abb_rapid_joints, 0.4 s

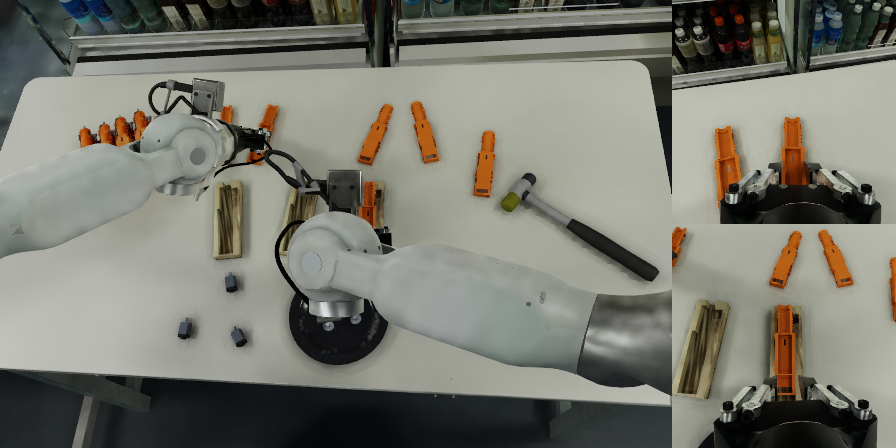R joints 13 47 -66 108 130 -13 69, 515 -119 57, 47 0 -88, -1 -100 0, 25. L joints -16 -69 76 -62 -116 21 -31, 736 79 16, 60 -12 -79, -20 -98 0, 26. Camera 154 -205 872, 42 15 -90, 6 -99 -13
T_ROB_R: MoveAbsJ [12.7,47.1,-66.2,108.4,129.6,-13.1,69.3], vmax, fine, tool0;
T_ROB_R: g_MoveTo 24.6;
T_ROB_L: MoveAbsJ [-16.4,-69.4,76.3,-62.4,-115.6,20.8,-30.9], vmax, fine, tool0;
T_ROB_L: g_MoveTo 25.7;

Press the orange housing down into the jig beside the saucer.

T_ROB_R: MoveAbsJ [9.9,48.5,-68.3,106.0,118.7,-7.1,65.6], vmax, fine, tool0;
T_ROB_R: g_MoveTo 36.0;
T_ROB_L: g_MoveTo 12.5;
